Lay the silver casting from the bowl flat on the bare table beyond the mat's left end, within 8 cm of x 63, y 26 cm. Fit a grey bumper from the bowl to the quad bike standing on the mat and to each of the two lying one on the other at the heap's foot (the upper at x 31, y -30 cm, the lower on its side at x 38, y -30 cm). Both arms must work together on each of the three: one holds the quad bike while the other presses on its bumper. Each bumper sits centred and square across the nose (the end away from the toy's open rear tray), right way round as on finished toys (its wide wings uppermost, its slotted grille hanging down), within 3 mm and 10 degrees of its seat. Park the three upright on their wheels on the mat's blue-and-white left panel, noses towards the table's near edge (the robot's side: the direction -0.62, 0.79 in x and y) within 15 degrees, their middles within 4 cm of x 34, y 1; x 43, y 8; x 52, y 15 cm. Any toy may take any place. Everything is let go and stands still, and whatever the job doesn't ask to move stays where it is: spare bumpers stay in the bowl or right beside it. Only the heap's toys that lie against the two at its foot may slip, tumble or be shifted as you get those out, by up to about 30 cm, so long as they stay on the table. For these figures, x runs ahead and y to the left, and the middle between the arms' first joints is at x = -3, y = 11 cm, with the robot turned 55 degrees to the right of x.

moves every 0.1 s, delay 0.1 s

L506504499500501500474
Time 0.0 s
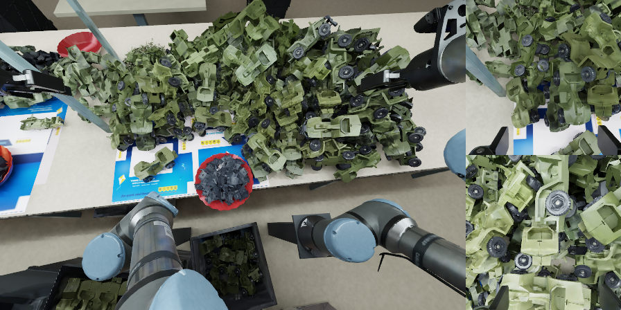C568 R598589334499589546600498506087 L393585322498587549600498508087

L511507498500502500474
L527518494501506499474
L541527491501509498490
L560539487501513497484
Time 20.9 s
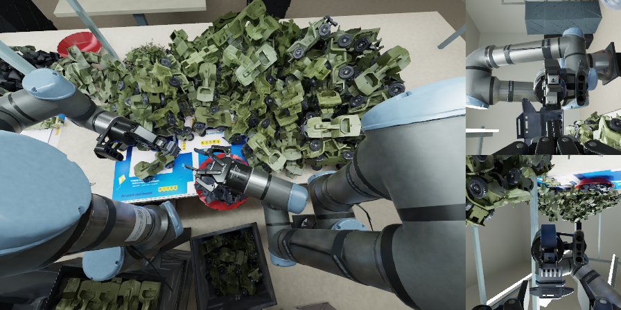C568 R472614293407500537463501407051 L459612297593501463500600501002

hold
hold
hold
hold
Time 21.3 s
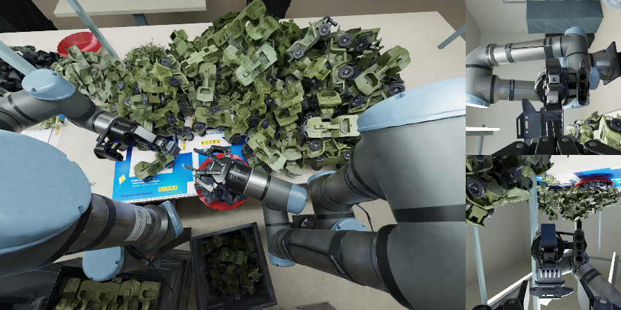C568 R471614292407500537463500407051 L459612297593500463500600500002

R495500502499500498500
R490499504
R481499508498500496500
R473498512497500495500
R473498512497500495500
R475498512498500496500
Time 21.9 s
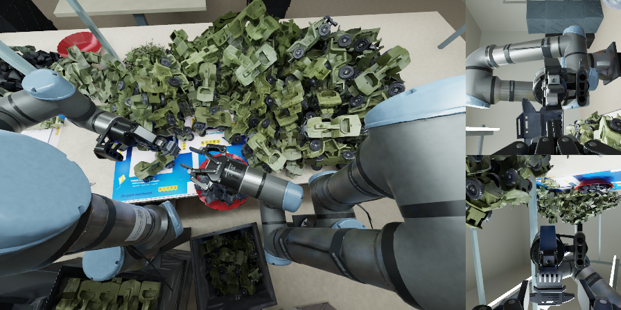C568 R467614294407503536463500407051 L459612297593500463500600500002

R479499510498500497500
R483500509
R488500506
R492501504
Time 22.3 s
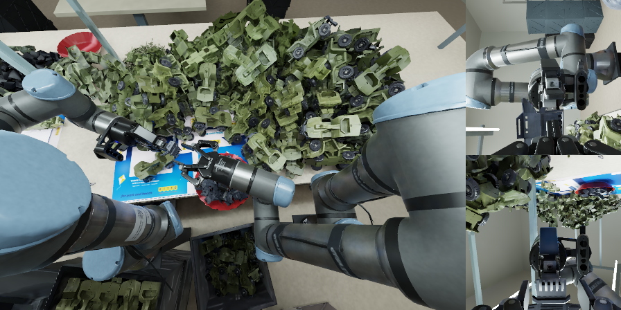C568 R462613296407506536464499407051 L459612297593500463500600500002

R496501502
R498501501
R499501501500501500460
R499501501500501500460
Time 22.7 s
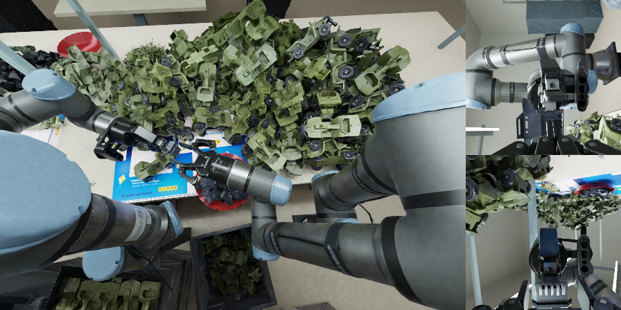C568 R460613297407506536464499407051 L459612297593500463500600500002

R500501501500501500460
hold
R500500500500500500460
R500500499500500500463
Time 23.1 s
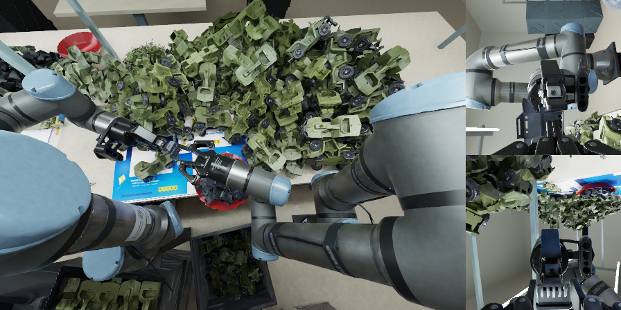C568 R460614297407506537463499407037 L459612297593500463500600500002

R500500499500499500463
R500500499500499500463 L499500500500500500523
L499500500500500500523
L499500500500500500523
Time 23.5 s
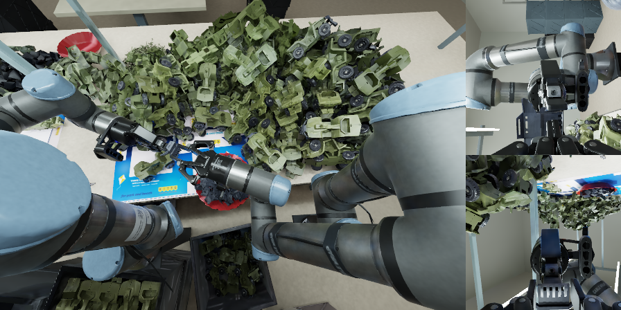C568 R460614297407506537463499407037 L459612297593500463500600500002

L499500501500500500523
L494500503500500500515
L488500505
L473501511501500501500
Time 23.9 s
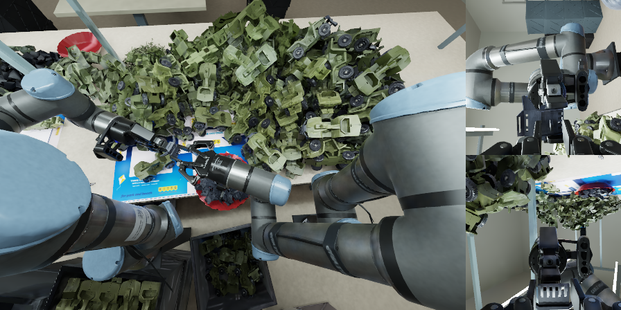C568 R460614297407506536464499407037 L458612298593500463500600500025

L459503515502501502500
L449514514511505515521
L442525512521509527521
L441535508529513539521
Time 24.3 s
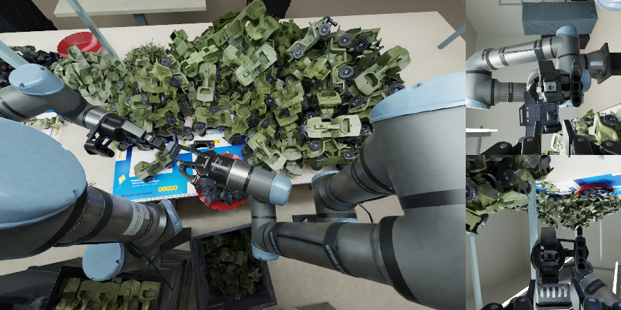C568 R460614297407506536463499407037 L450613300592505462496600504025

L441541506535516547521
L441544505539517551512
L441545505541517553500
L443549507542518554500
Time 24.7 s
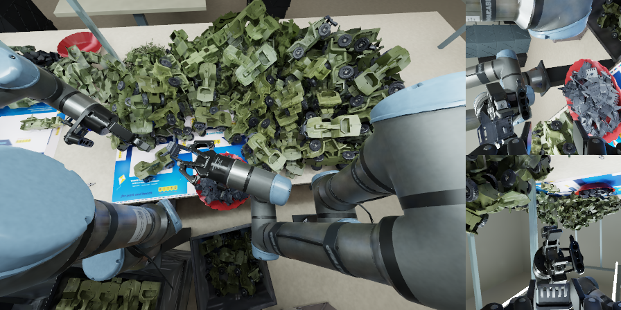C568 R460614297407506536463499407037 L436623301577548458464587533045

L444554508542518554500
L451570512540517553500
L457584515539517551500
L469590517533514543500
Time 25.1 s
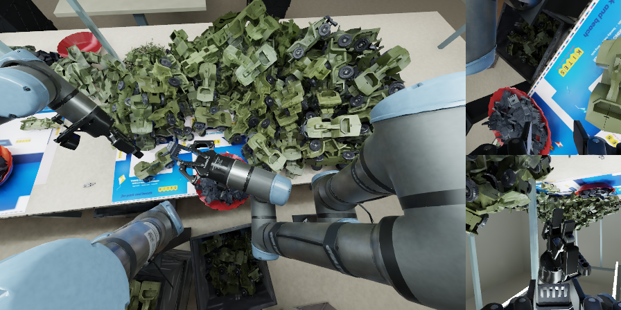C568 R460614297407506536463499407037 L423637303540587473440547565045

L479591517528512536500
L488575514521508526500
L494560510515506519500
L498539506509503511500
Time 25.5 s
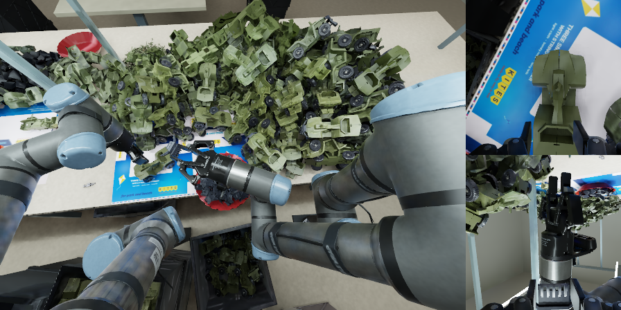C568 R460614297407506536463499407037 L416658307508600494439510578045

L500524503505502507500
L500513501502501503500
L500507500
L500504499
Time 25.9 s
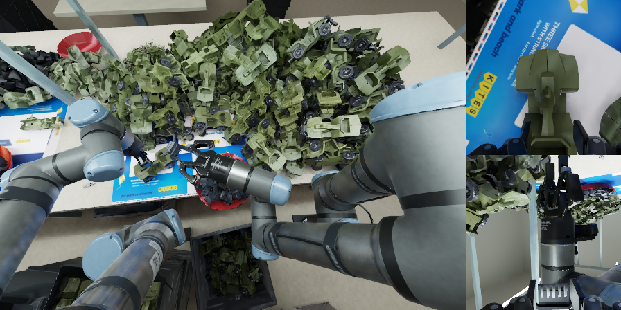C568 R460614297407506536463499407037 L416665309500600500440500580045

L501503499
L501502499
L501501499
hold
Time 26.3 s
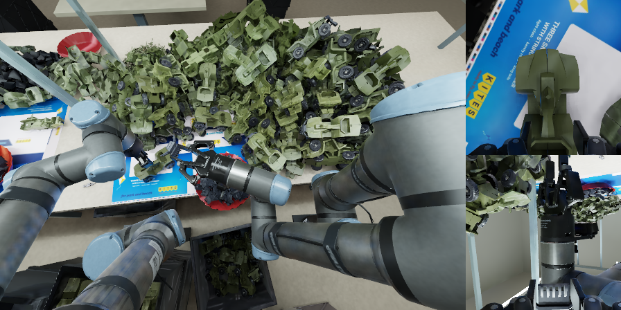C568 R460614297407506536463499407037 L416666308500600500440500580045

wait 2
L501506500
L502513500500498500500
L503520501
L503526501
L502528501
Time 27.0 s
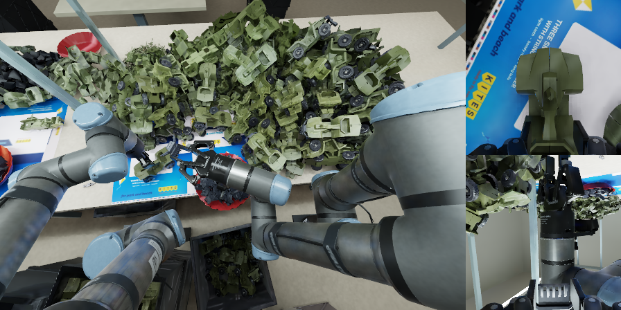C568 R460614297407506536463499407037 L416669308500600500439500579045

L501528501
L501528501
L500528501
L500526500
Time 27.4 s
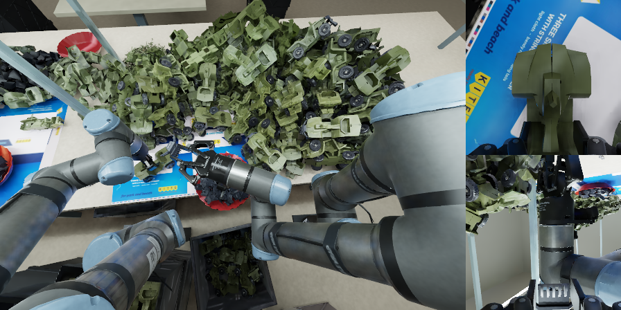C568 R460614297407506536463499407037 L417675308500600500439500579045

L500524500
L500517500
L500511500
L500507501501499500460
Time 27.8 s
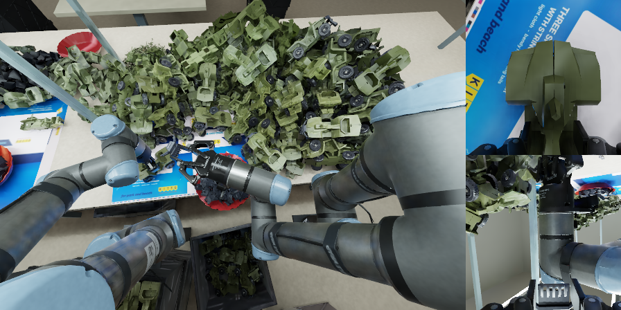C568 R460614297407506536463499407037 L417681308500600500439500579045

L500504501501499500460
L500502501501500500460
hold
L500500500500500500464
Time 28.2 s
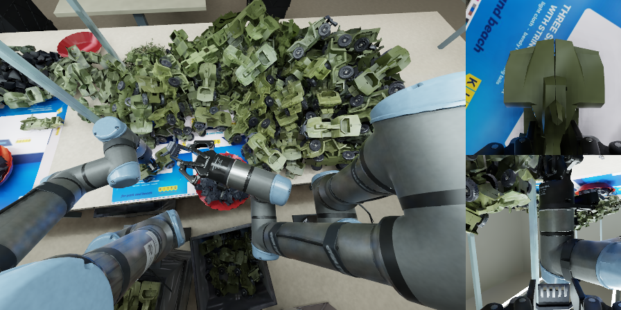C568 R460614297407506536463499407037 L417683308500600500438500579029

L500499500500500500477
L500499500500500500483
L500499500500500500483
L500493500500500500483
L500487500
L500469498500499500490
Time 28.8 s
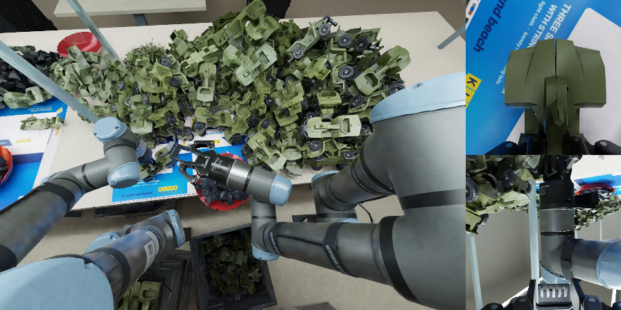C568 R460614297407506536463499407037 L417682308500600500438500579017

L499454498500497500490
L501435481500485500490
L503421466499473500490
L506409453499458501490
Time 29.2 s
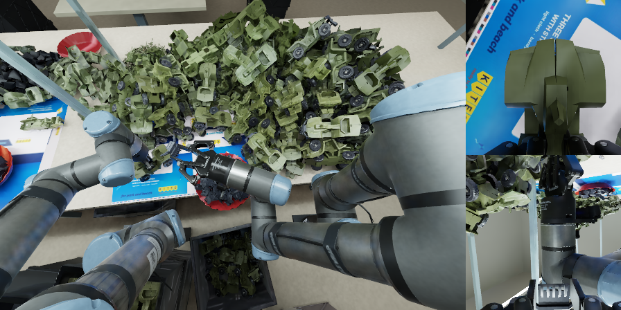C568 R460614297407506536463499407037 L417673307500600500435500576017

L508401446499446501490
L509396457498434501490
L510393469498426501490
L510397490498420500490
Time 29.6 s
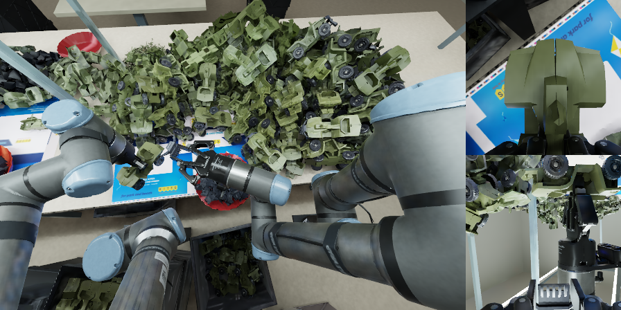C568 R460614297407506536463499407037 L419650296500600499410501543017

L510401507498417500490
L510414522498415500490
L511425533498414500490
L511440541498414500490
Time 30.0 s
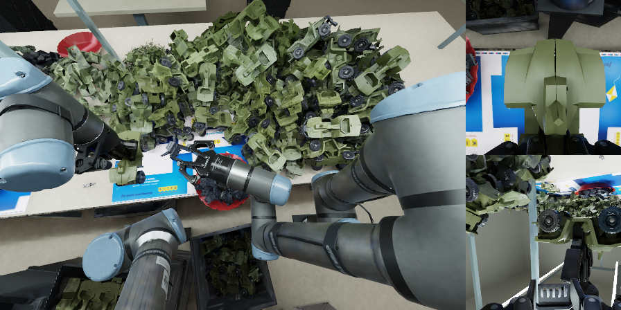C568 R460614297407506536463499407037 L421627296501600498402501478017

L511453546498414500490
L519464540498425500490
L527473531498435500490
L531481519499454500490
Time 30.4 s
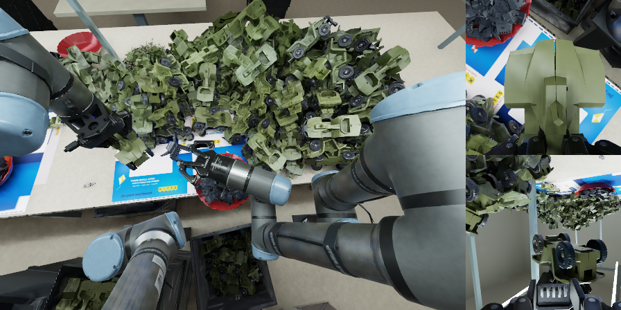C568 R460614297407506536463499407037 L424615305503600497435500424017

L532488507499471500490
L524493501499484500490
L516496499500492500490
L509498499500496500490
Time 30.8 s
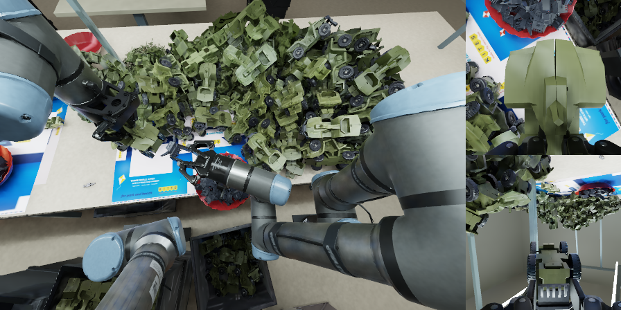C568 R460614297407506536463499407037 L431612308504600497461499408016

L505498500
L502498500
L501499501
L501499501
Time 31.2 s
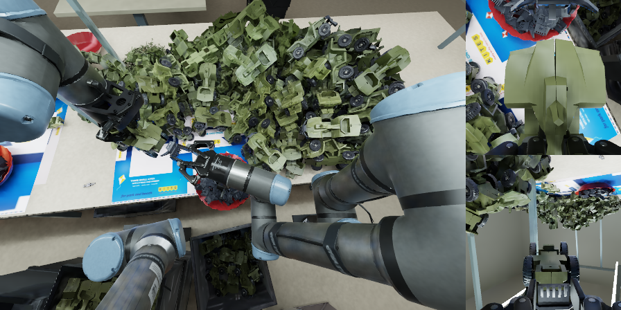C568 R460614297407506536463499407037 L432612308504600497464499407016

hold
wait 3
R496499502
R492499505499500501490
R488499506
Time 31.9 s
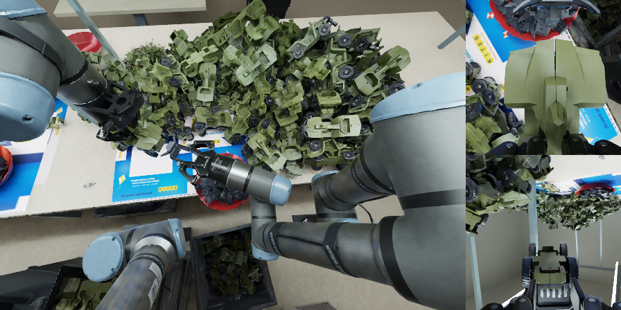C568 R460613297407506536463499407037 L432611308504600497464499407016

R487500507
R487500506
R489500506
R490501505
